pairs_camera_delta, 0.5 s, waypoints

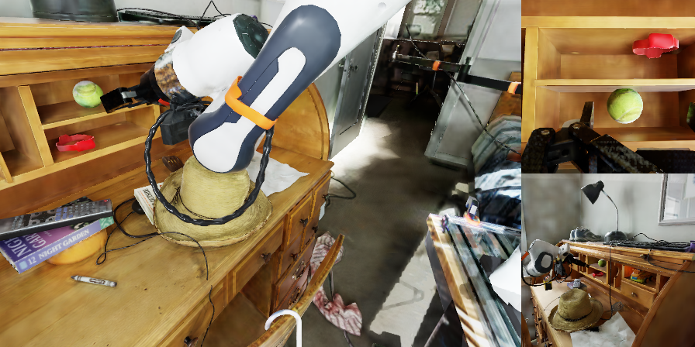R -275 -143 570, -79 10 61, -54 36 -76, 84. Camera 439, 6 -88 -48

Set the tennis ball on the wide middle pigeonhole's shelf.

position x=+15 y=-3 z=-6 rotation rx=-1.1 ry=+1.6 rz=-3.4 grip=-1
